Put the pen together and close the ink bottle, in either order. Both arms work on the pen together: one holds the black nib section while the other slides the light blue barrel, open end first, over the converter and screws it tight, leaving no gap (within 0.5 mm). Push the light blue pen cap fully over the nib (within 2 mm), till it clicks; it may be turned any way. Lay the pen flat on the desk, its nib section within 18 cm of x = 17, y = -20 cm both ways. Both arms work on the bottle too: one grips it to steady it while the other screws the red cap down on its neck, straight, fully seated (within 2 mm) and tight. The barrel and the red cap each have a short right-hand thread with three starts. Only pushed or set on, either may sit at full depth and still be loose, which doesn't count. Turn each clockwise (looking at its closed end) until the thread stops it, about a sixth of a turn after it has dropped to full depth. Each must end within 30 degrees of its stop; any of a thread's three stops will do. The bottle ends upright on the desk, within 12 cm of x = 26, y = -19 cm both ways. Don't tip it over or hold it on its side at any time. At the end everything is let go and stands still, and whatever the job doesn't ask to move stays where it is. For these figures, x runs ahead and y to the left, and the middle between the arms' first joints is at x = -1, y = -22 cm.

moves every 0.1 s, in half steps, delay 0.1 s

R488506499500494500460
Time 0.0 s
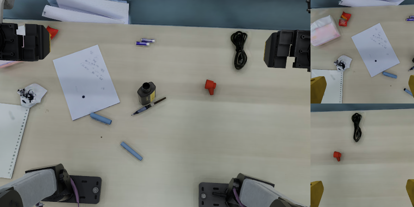C573 R569623312503589545600498497095 L431625316504589545600498496094

R476512500502490502460
R452526499502478504473
R432532499504468504493
R438520498508472503500
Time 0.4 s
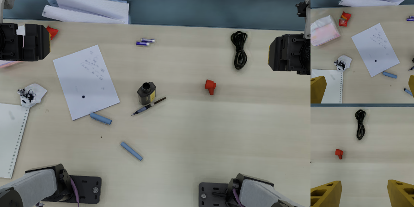C573 R565628312500591543600499502051 L431625316504589545600498496094

R434520503510470503500
R432524505513468505500
R430528503511466505500
R426528503511464505500
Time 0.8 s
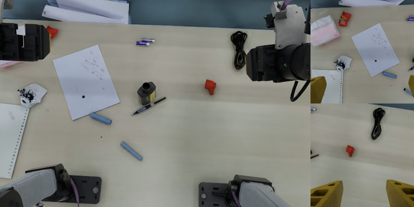C573 R554633311492590543598500518049 L431625316504589545600498496094

R422528506513464505500
R426524505513466505500
R426526503511466507500
R424526505513464507500
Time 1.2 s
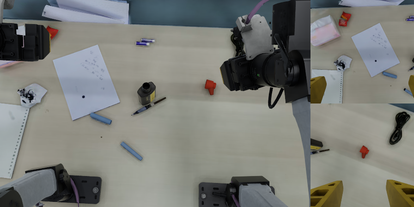C573 R543640311483589542593501536049 L431625316504589545600498496094

R426526505511466507500
R422528504511464507500
R420526506513462507500
R426526503511464507500
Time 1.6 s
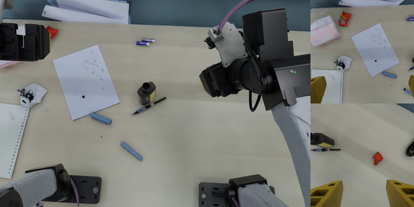C573 R532646310475588540585501552049 L431625316504589545600498496094

R424528504511464507500
R420532506509464507500
R424534505507466507500
R420538506507464507500
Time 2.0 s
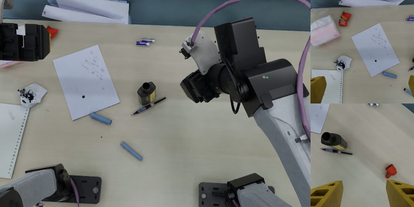C573 R521652310466587537575501567049 L431625316504589545600498496094

R422536506507464507500
R422532504507464507500
R430530503507468507500
R442524502507472507500
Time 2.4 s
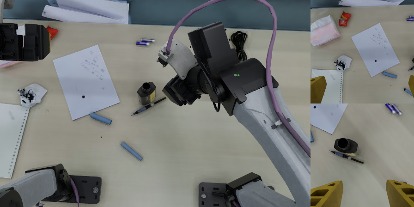C573 R510658310459586532562501578049 L431625316504589545600498496094

R450520501507476507500
R458516500505480506500
R464514500503482506500
R470512497503484506500
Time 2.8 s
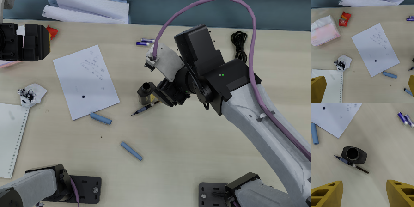C573 R504661311455584529554499584049 L431625316504589545600498496094

R474512497500486504500
R473512495500486504500
R473514495500486504500
R473512495500488504500
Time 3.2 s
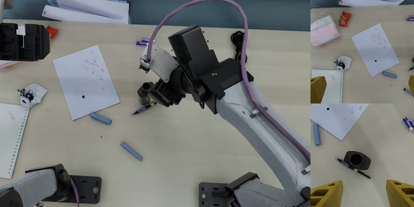C573 R501663311453584528549499587049 L431625316504589545600498496094

R479510494500490504500
R485508493498492504500
R489508493498494502500
R491506493496494502500
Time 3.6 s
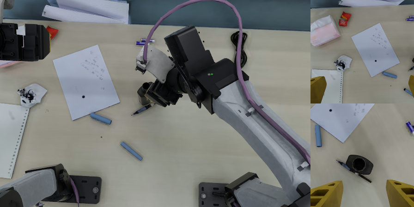C573 R499663311452583528547498588049 L431625316504589545600498496094

R491506493496496502500
R491506493496496502500
R493504495
R496504496
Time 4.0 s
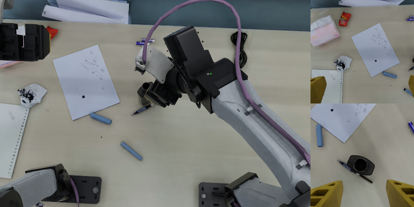C573 R498664311451583526546499589049 L431625316504589545600498496094

R498502498
hold
hold
hold
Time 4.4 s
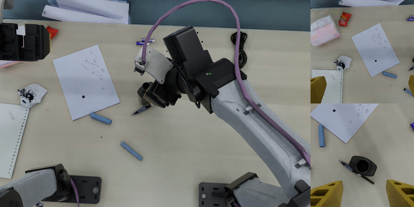C573 R498664310451583525545500589049 L431625316504589545600498496094

R498508500
R494514503
R486528505
R481538510
R477544514
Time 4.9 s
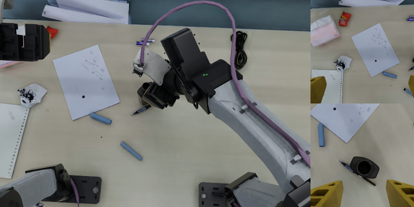C573 R496667310450584524544500590049 L431625316504589545600498496094

R476542518
R478532522506506501500
R482524522506506501500
R488512521506506501500
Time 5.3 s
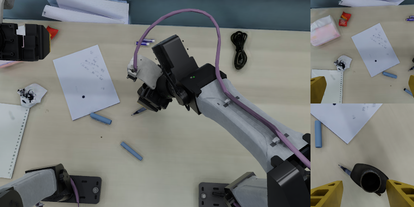C573 R493675311450584522542501591049 L431625316504589545600498496094

R492508519504506502500
R497502514504506500500
R501500510502506500500
R503500508502506498500
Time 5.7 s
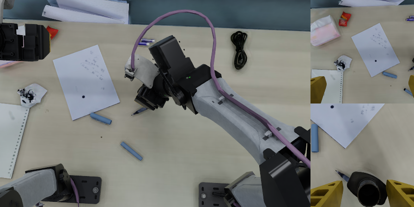C573 R491676312449583523542500591049 L431625316504589545600498496094

R505502508502506498500
R505502506502506498500
R505502506
R504500504500504498460
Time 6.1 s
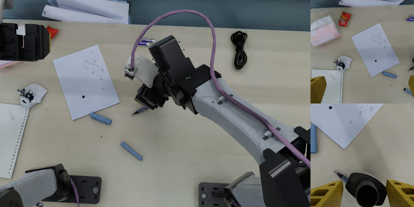C573 R491677313450583525544500590049 L431625316504589545600498496094

R502500502500502500460
R500494500500502500471
R500490500500500500477
R501482506500500500477
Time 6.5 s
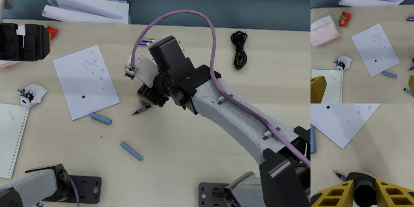C573 R491677313451583525545500589024 L431625316504589545600498496094

R503474512500498500477
R509474525
R510476537
R508484539
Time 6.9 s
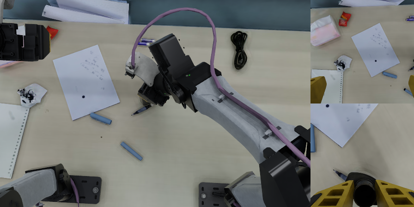C573 R492676314452584524546500589024 L431625316504589545600498496094

R503494528502496504490
R496496517503494506490
R493500511504494504490
R493500511504494504490
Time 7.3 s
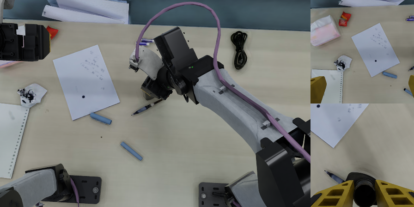C573 R494677317452584525547500588024 L431625316504589545600498496094

R495500509504496504490
R497500506
R498500504
hold
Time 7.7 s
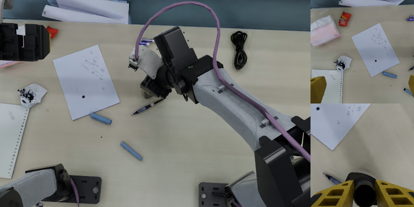C573 R493677318451583526546500589024 L431625316504589545600498496094

hold
R500500502500496500523
R500500500500496500523
R504488498500498500520
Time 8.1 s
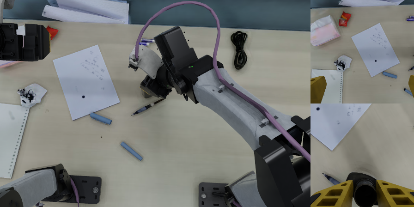C573 R493677319451583526545499589035 L431625316504589545600498496094

R506474495
R511454493
R517434488
R513424491
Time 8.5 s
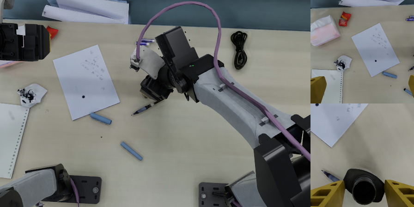C573 R495677318452584524545500589045 L431625316504589545600498496094

R509426491
R505450489
R505468489
R503474492
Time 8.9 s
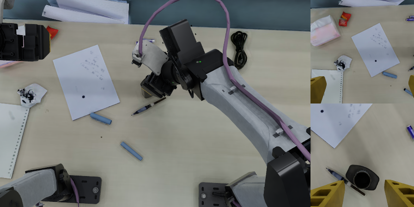C573 R496670318451584525545499589045 L431625316504589545600498496094

R502474496
R500472496
R500470498
R500472498
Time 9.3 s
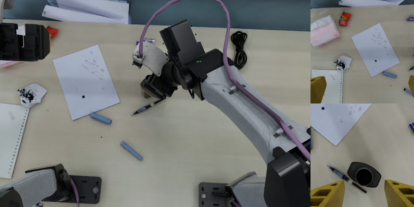C573 R496670317452584524545500589045 L431625316504589545600498496094

R500478500
R500490500
hold
R500504500
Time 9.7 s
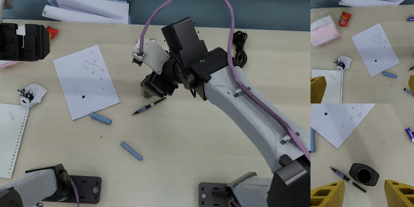C573 R496667317450583525545499589045 L431625316504589545600498496094

hold
hold
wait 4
R499504490502502500489 L510508499502504498460
R500504478502504502489 L520518496504510496460
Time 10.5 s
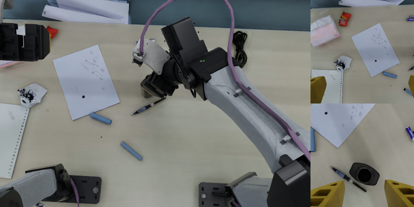C573 R496667317451583525545499589043 L431625316504589545600498496085

R501508450506508503493 L537540490507520493460
R501512426509512505500 L555550487513530491479
R499510434509512505500 L553536491515528490489
R498516444511516507500 L554532497519530490500
